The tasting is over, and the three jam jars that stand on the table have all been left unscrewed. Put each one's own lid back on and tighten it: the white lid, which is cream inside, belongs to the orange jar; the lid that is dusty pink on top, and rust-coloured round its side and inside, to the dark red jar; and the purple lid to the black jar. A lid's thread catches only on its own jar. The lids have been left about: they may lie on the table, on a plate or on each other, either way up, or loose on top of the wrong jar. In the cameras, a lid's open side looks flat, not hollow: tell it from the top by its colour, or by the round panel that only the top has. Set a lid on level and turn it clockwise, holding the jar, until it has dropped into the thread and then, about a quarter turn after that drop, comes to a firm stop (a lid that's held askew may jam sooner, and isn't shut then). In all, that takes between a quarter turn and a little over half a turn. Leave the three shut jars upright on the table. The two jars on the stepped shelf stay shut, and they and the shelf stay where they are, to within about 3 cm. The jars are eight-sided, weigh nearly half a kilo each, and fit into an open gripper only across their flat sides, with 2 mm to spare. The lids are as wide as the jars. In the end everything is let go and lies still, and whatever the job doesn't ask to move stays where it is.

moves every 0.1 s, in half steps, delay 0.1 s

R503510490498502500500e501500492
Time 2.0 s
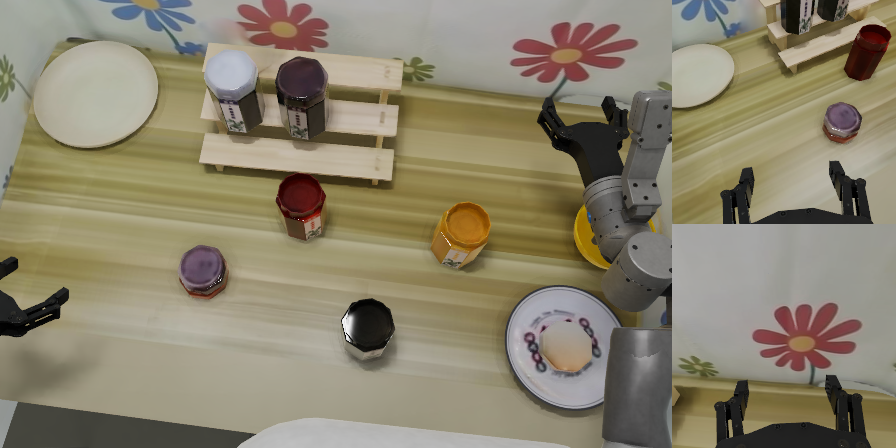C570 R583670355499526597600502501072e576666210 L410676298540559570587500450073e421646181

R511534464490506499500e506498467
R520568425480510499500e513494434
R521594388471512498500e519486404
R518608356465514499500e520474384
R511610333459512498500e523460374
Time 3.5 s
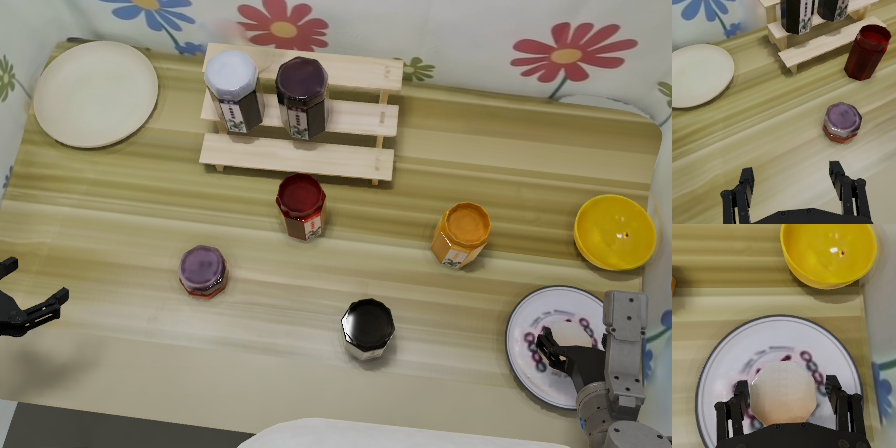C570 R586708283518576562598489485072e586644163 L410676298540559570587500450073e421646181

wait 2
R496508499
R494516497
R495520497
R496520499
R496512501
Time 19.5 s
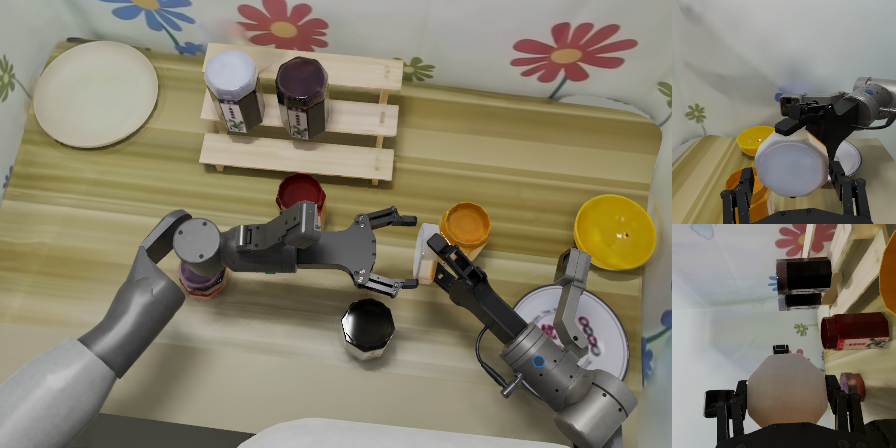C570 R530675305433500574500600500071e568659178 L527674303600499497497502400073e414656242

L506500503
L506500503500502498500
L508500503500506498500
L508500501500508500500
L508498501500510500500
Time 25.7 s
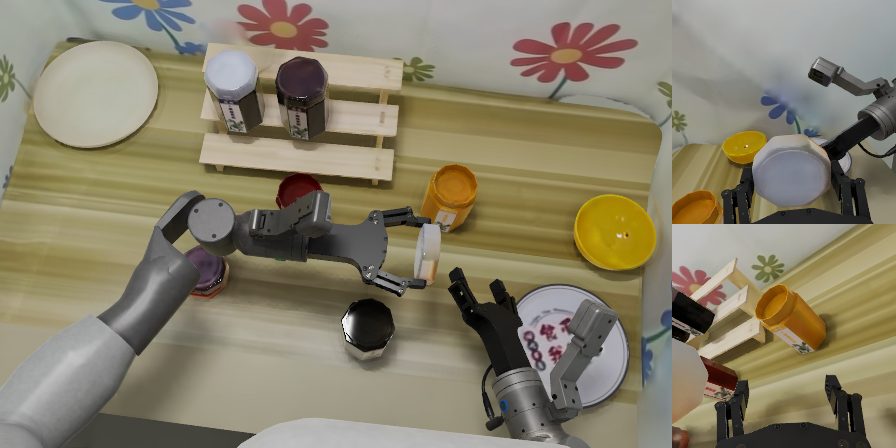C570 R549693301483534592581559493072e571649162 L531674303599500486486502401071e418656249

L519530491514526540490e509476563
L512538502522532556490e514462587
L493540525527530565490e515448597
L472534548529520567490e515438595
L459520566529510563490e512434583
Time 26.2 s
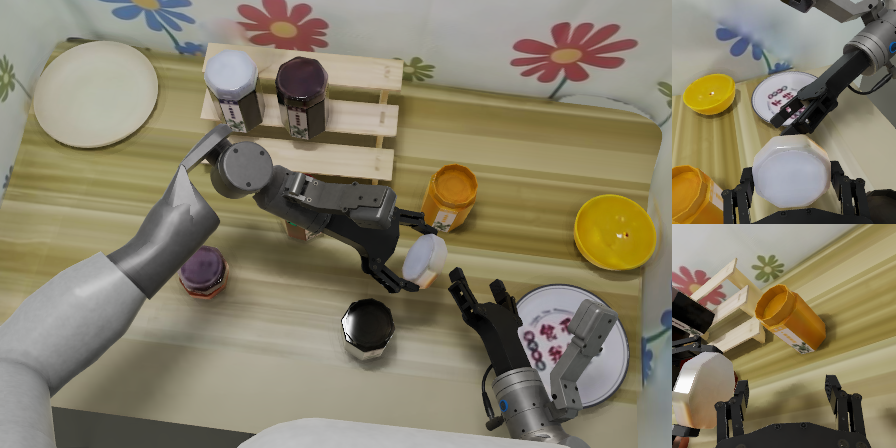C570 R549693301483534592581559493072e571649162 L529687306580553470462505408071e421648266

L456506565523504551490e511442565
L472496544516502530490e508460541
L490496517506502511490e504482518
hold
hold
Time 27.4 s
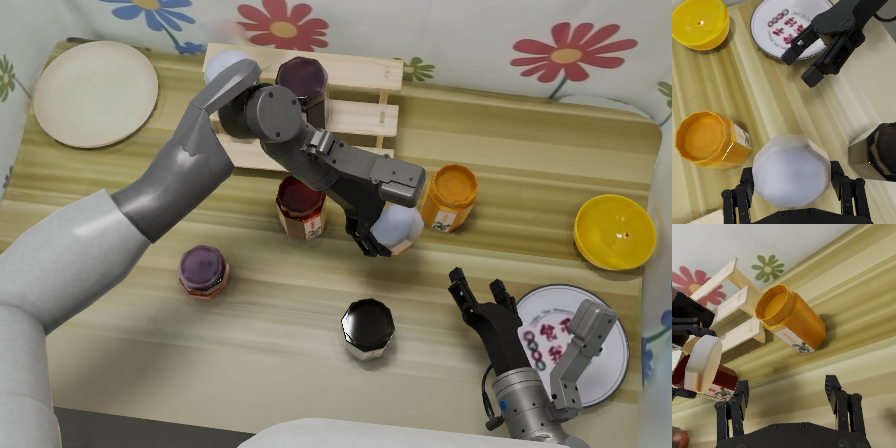C570 R549693301483534592581559493072e571649162 L523688316562575476459505409071e425636279

L541508492496500527490e553466549
L548508497498498541490e580444568
L540504509505496552490e595420572
L516500528514492559490e600402565
L495490549525486561490e598394551
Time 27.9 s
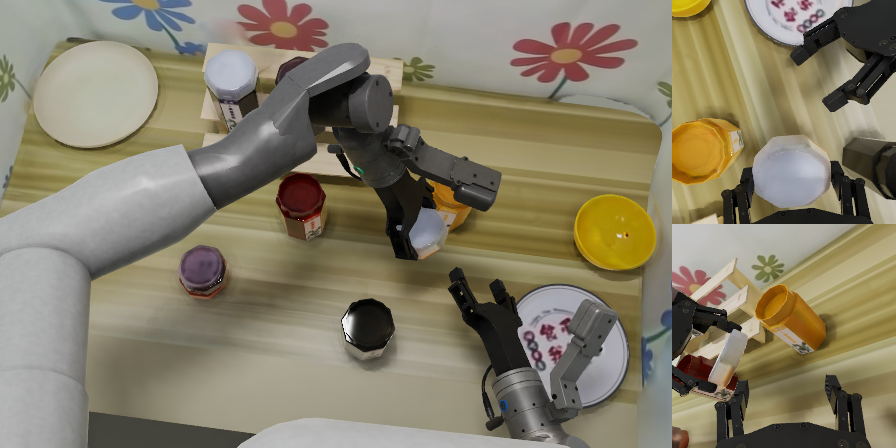C570 R549693301483534592581559493072e571649162 L532690316530593479465491407071e441624291

L479476564530482556490e588398534
L474468562530484542490e567414519
L480476547522490525490e540444509
L491488521510496511490e516476502
L499496504
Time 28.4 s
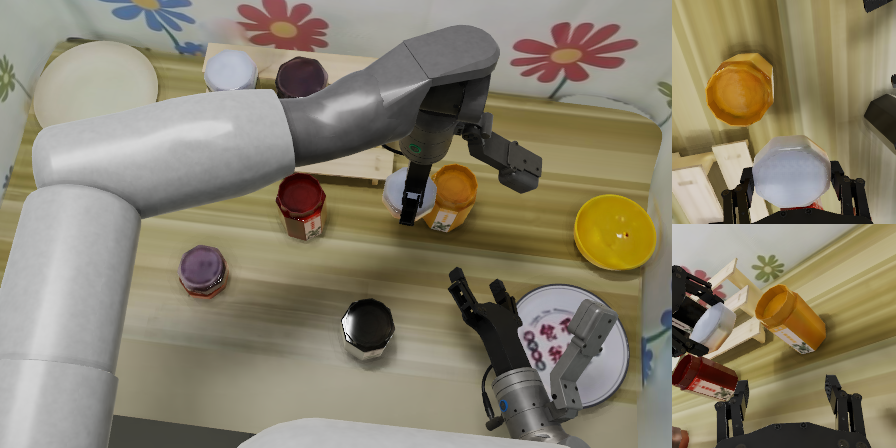C570 R549693301483534592581559493072e571649163 L527685328500600500478500402071e456606297

hold
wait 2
R501512506499500496500e501506506
R502542518494506487500e499520524
R498574533492512473500e494538547
R489584548495512462500e489550568
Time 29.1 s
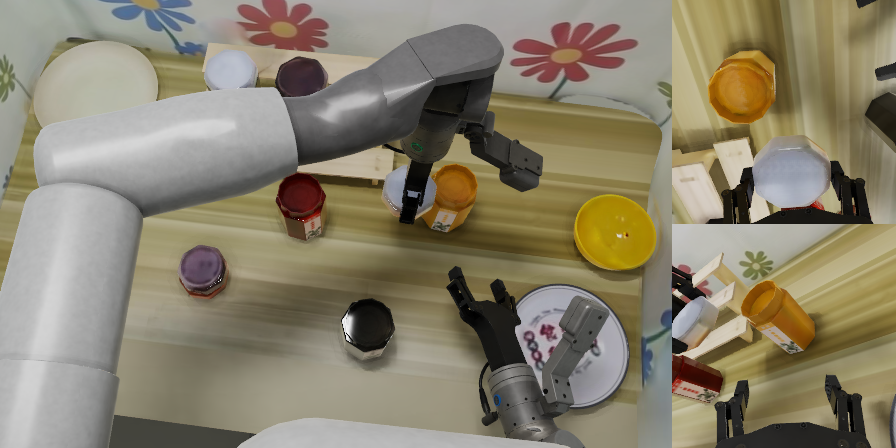C570 R551702304492539592586549487072e571653169 L527685328500600500478500402071e457605297

R478576560498512454500e486554587
R471550569503510449500e487552597
R463520570511508452500e487544599
R465492565518506455500e489534592
R467480553517502465500e490522574
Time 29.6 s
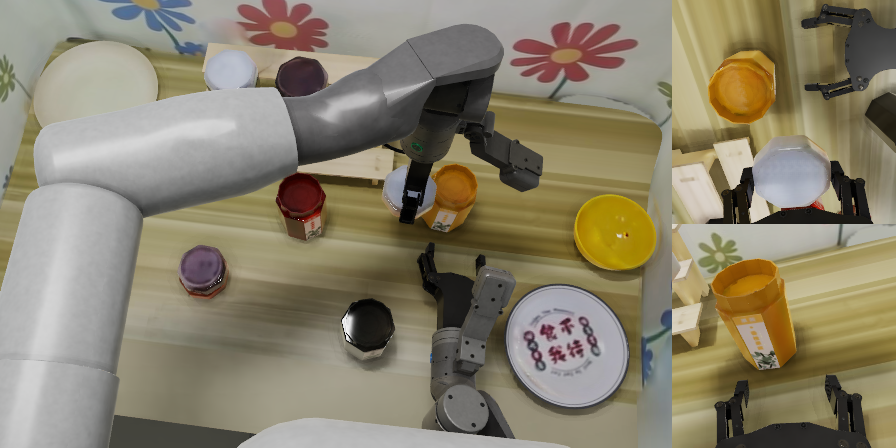C570 R546713319519532593597508478072e568663187 L527685328500600500478500402071e457605297

R475480536513500480500e494512547
R486490516505500491500e497504521
R494498503
R496498501
hold
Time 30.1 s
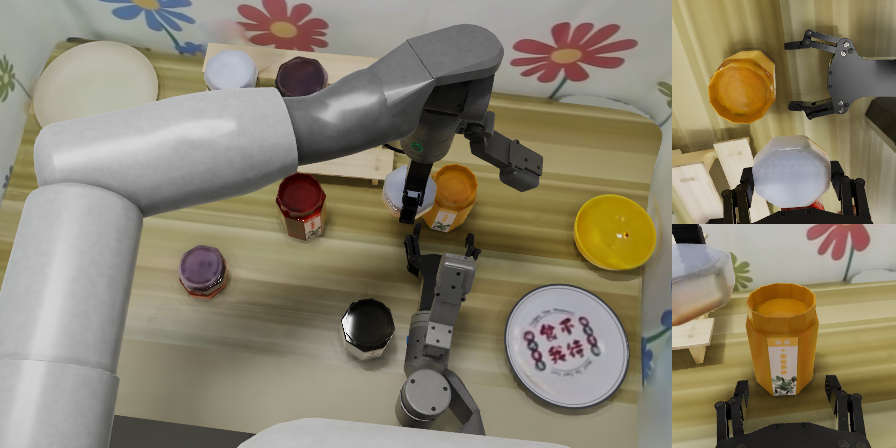C570 R543710323522525594597500478072e567666197 L527685328500600500478500402071e457605297

hold
R501502520
R507508537
R510510545
R510508541e514504542
R507506533e520502540
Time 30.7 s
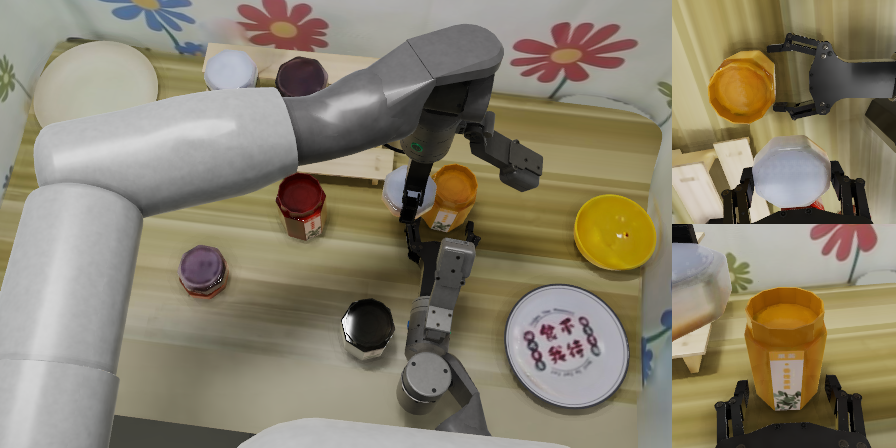C570 R544713330522525594597500477072e567667202 L527685328500600500478500402071e457605297

R506498527
R505500520
R504500518
R504502516
R504500516e515500522
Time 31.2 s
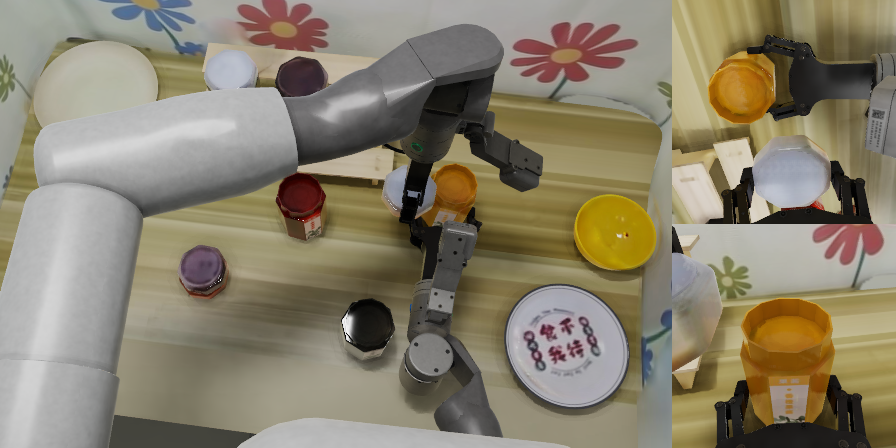C570 R545712335522524594597499478072e569667208 L527685328500600500478500402071e457605297

R504500516e519498524
R504498516
R503500510502498500486
R500500502500498500486
R500502500500500500488
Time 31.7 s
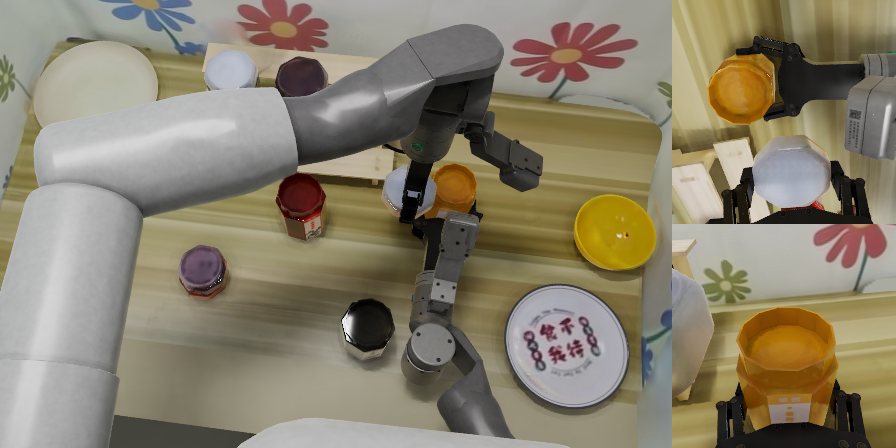C570 R546712338521524595598500478070e571667211 L527685328500600500478500402071e457605297

R500502500500500500488
R500502500500500500488
hold
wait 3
R495492495
R488484488
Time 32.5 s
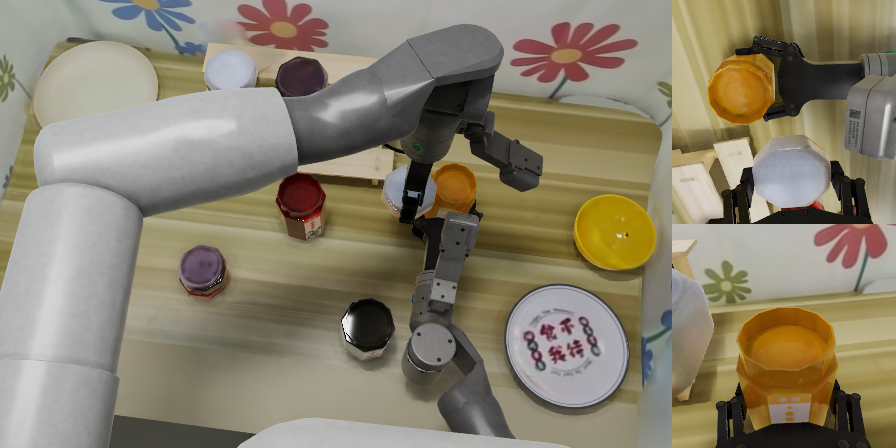C570 R546712338522525595598499478070e572667210 L527685328500600500478500402071e457605297

R474488473500484502490
R468490470502472502490
R481496476502480500490
R481494480502484500490
R477492483502482502490
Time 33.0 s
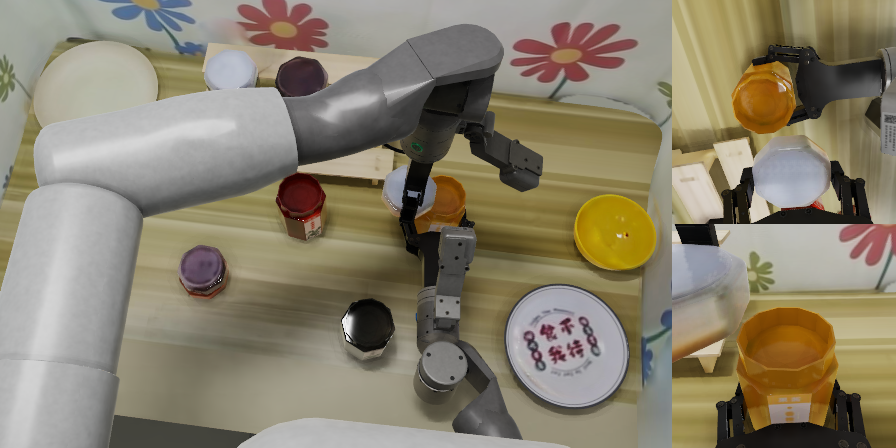C570 R540712332507525597600499493070e578666206 L527685328500600500478500402071e457605297

R481494482502484502490
R486492486502488502490
R486492488502490502490
R488494489502494502490
R488498489
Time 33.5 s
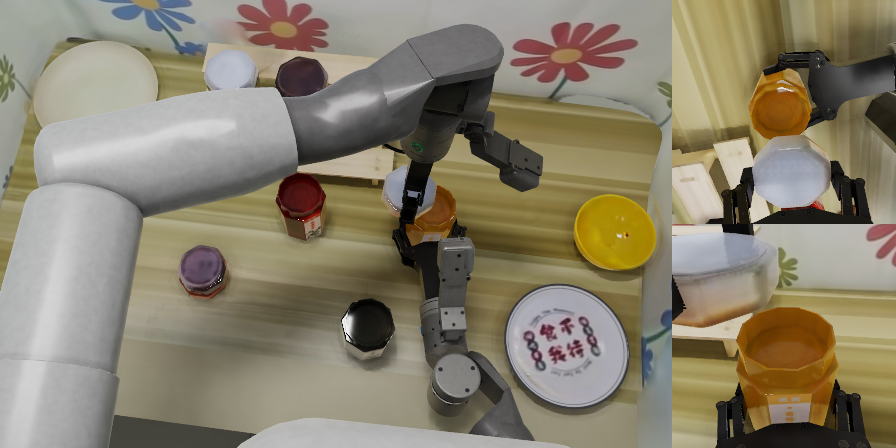C570 R537712329497525597600499503070e582665204 L527685328500600500478500402071e457605297

R486502490
R491502491
R493502495
R495502495
R495500495
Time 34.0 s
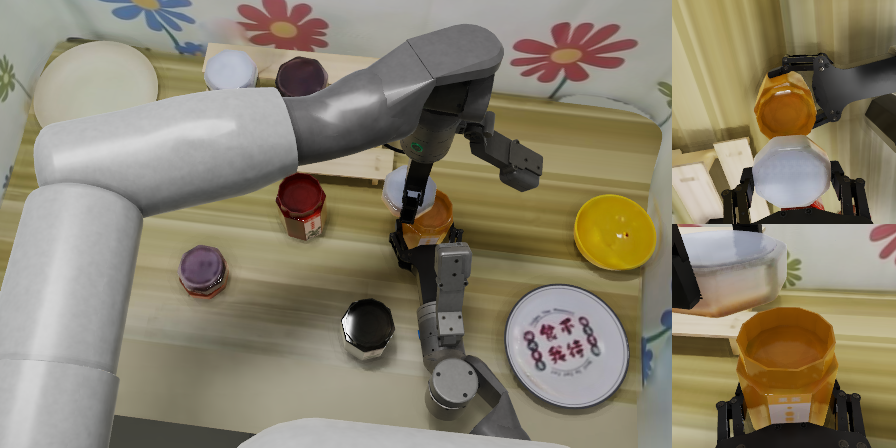C570 R536712328496524597600500504070e582665204 L527685328500600500478500402071e457605297

R495500495
R495502495
R495502497
R497500496
hold
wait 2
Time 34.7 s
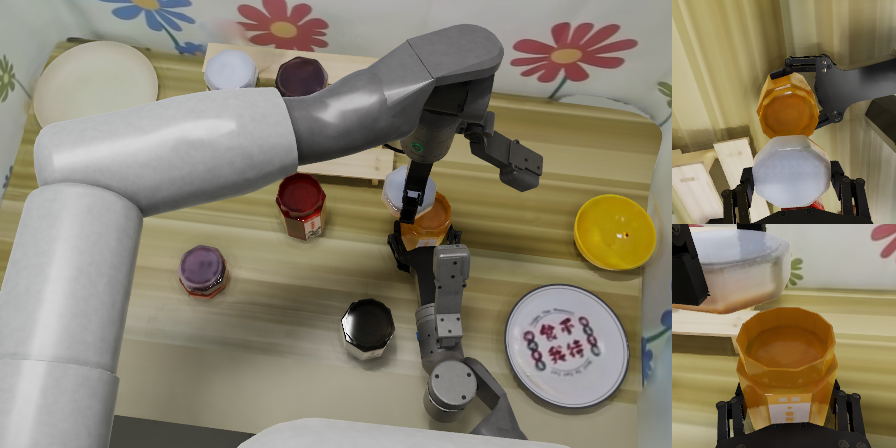C570 R535712328496524597600500504070e582665203 L527685328500600500478500402071e457605297

hold
L506504499
L514508496
L517512494
L515514494500502500490e518486500
L515512494e520478499
L512508502
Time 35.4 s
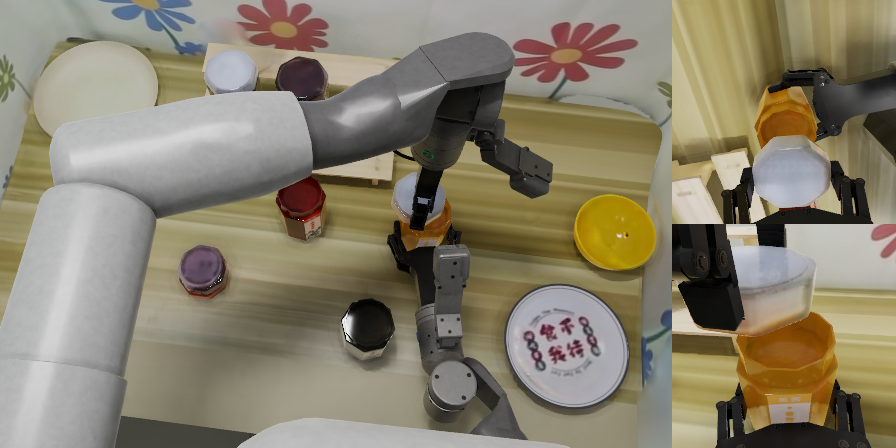C570 R535712328496524597600500504070e582665203 L531688326500600500478500403071e461605297

L514508498
L515510494500502500490
L517514494e520490497
L513510494e518486498
L503510504
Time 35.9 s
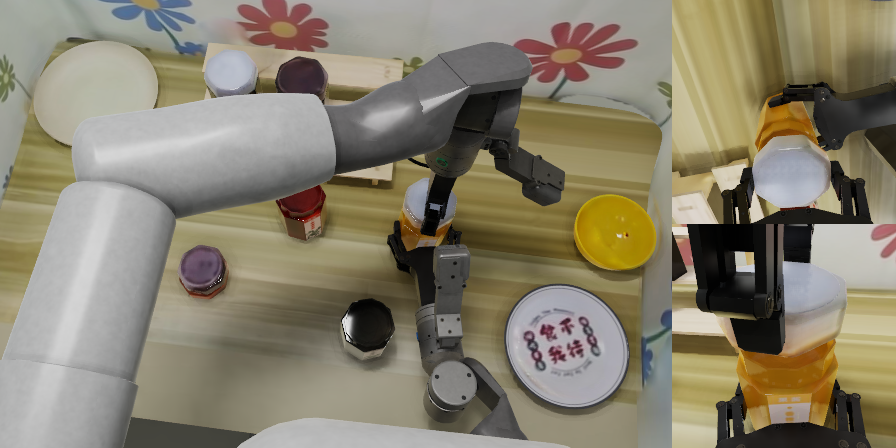C570 R535712328496524597600500504070e582665203 L535690325500600500477500403071e465603297

L500514502
L504518497
L504514497
L500512498
L498512500e504492499
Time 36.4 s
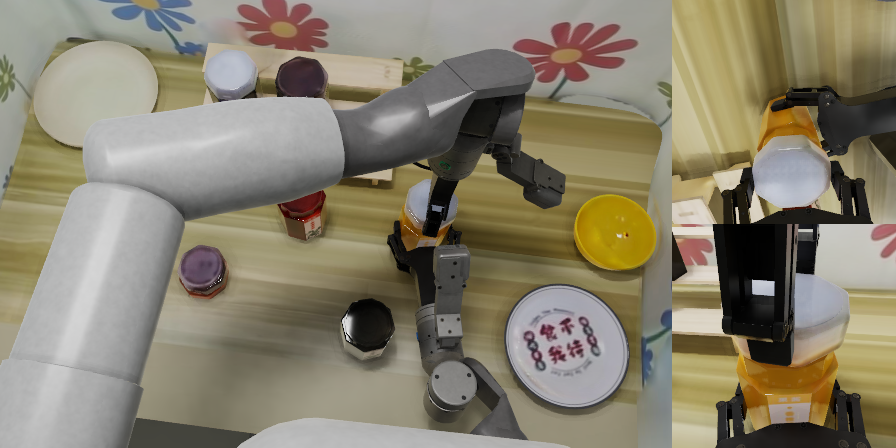C570 R535712328496524597600500504070e582665203 L536692325500600500477500403071e467603296

L500514498e506490499
L498510502
L500508500
L500508500
L500510500
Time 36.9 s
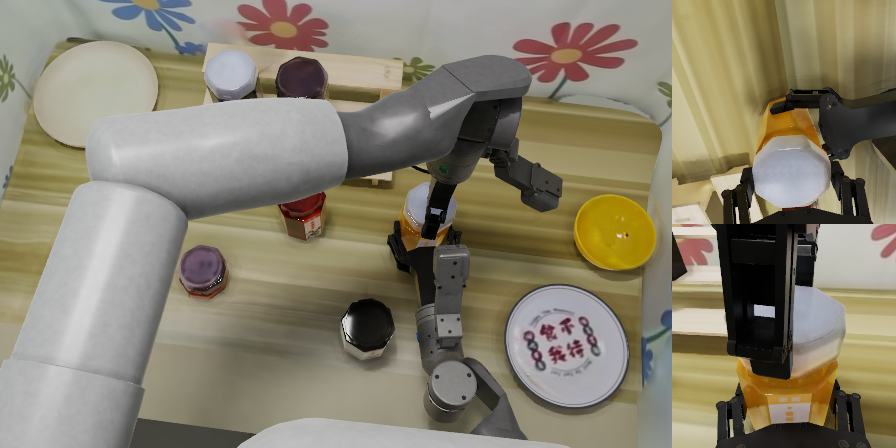C570 R535712328496524597600500504070e582665203 L536694325500600500477500403071e467603296

L500512500
L500510500
L500510500
L500510500
L500510500
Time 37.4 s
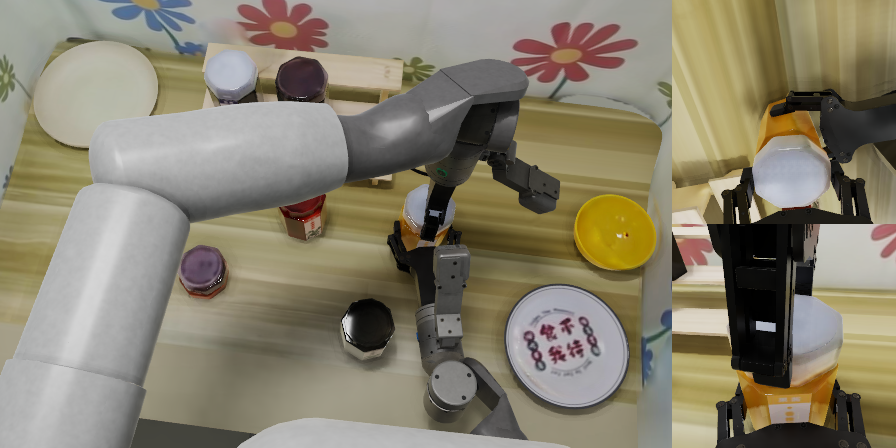C570 R535712328496524597600500504070e582665203 L536696325500600500477500403071e467604296

L500508500
L500508500
L500510500
L500510500
L500510502
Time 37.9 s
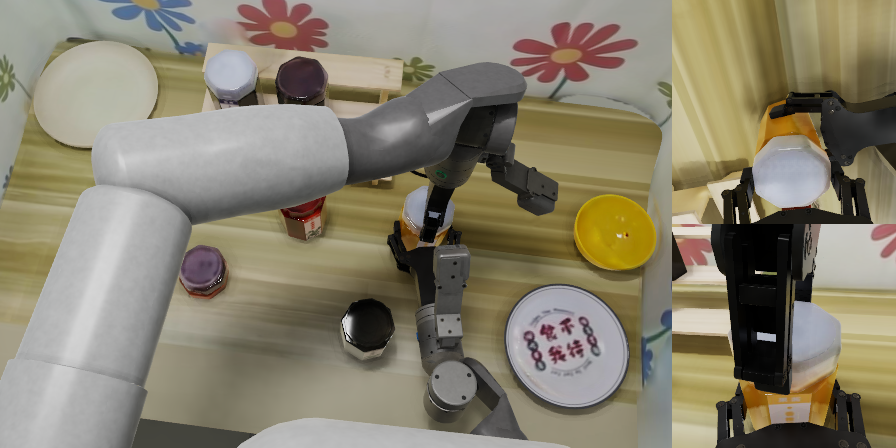C570 R535712328496524597600500504070e582665203 L536697325500600500477500403071e468605296

L500500500
hold
hold
hold
hold
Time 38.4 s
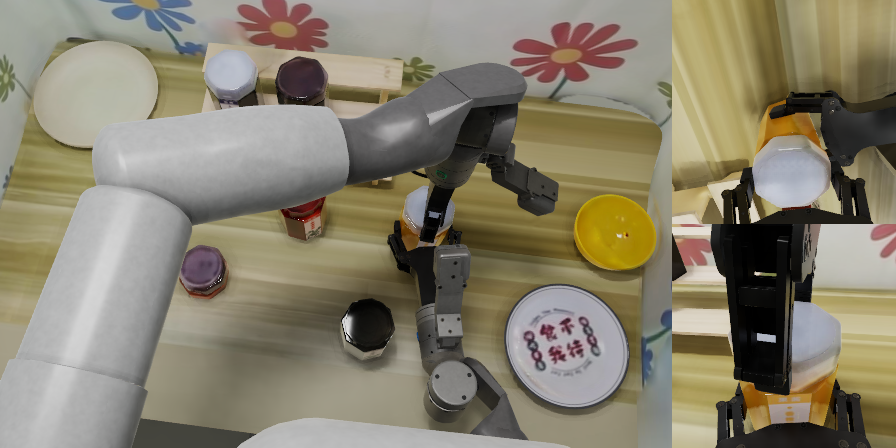C570 R535712328496524597600500504070e582665203 L536697325500600500477500403071e468605296

L500502500500516500490
L500502500500534500490
L500500500500540500490
L500502500500540500490
L500504500500540500490
L500506502500540500490
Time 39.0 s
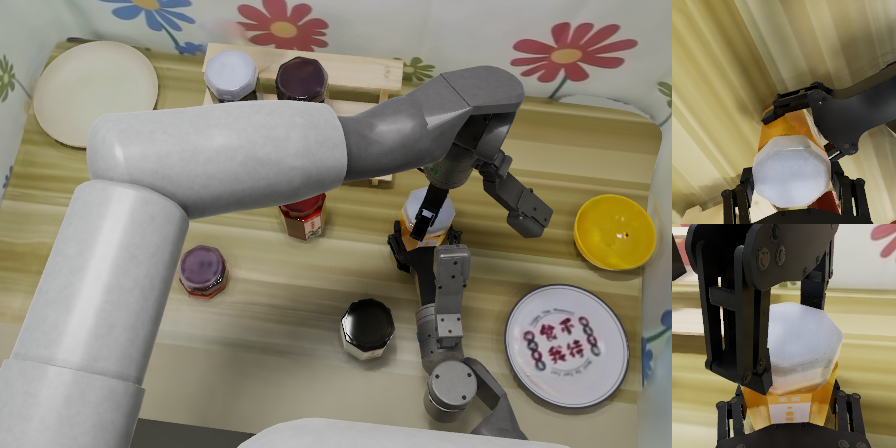C570 R535712328496524597600500504070e582665203 L536698325500600499446500416071e468602296

L500506502502540500490
L500506502502540500490
L500504502502540500490
L500502502502540500490
L500500502502540500490
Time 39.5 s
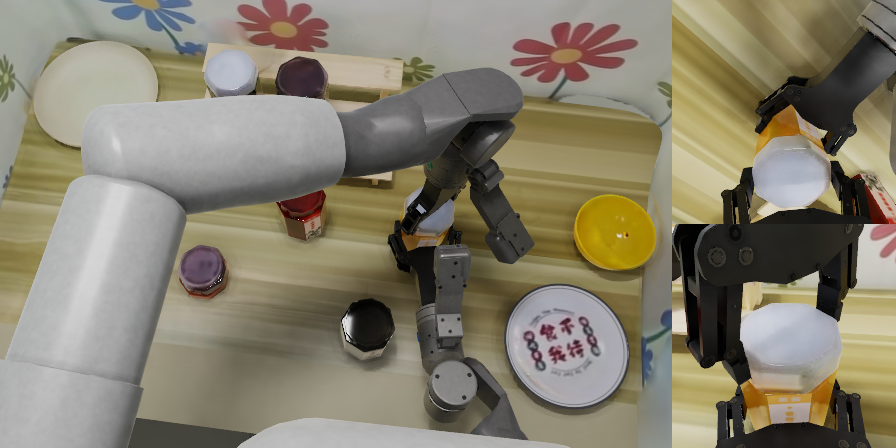C570 R535712328496524597600500504070e582665203 L536698325500600500419500442071e468599296

L500500502500538500490
L501500504500538500490
L501500504502540500490
L501500504502540500490
L503502504502538500490
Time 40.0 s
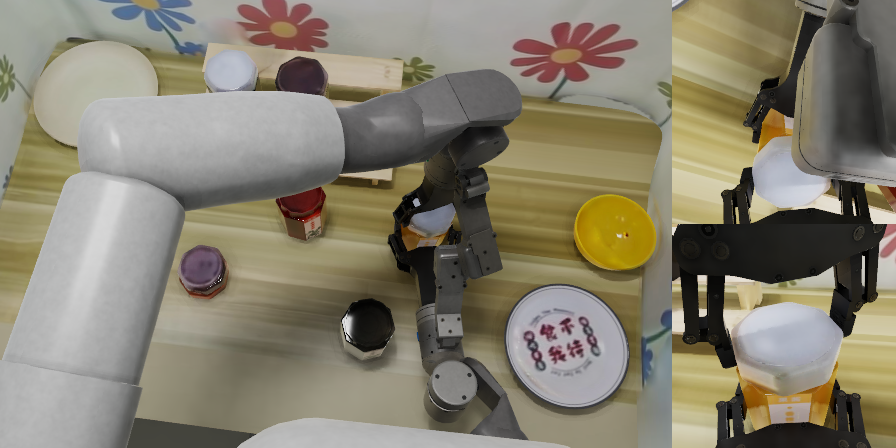C570 R535712328496524597600500504070e582665203 L535698325500600499403500475071e468598296

L503502504502538500490
L503502504500540498490
L503502504500540498490
L503500504502538498490
L503498504502538500490
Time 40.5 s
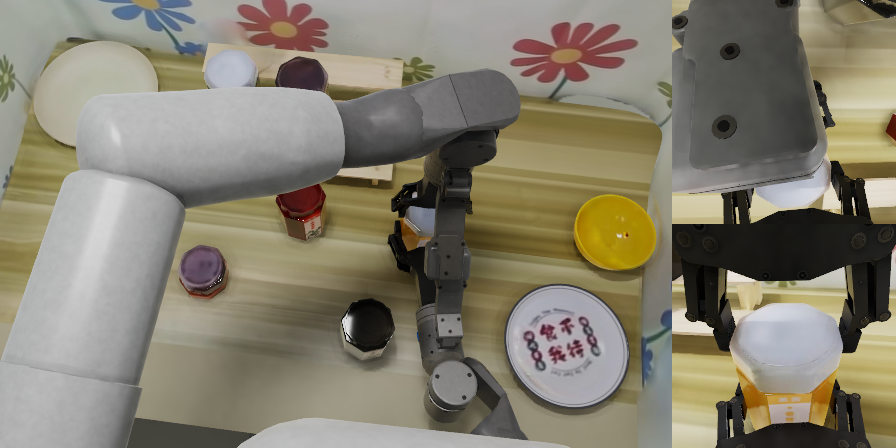C570 R535712328496524597600500504070e582665203 L535698325500600499401500512071e468597296

L503496504502538500490
L505496503500538498490
L505496503500540498490e494514501
L505496503502538500490e492518501
L500500500500500500490
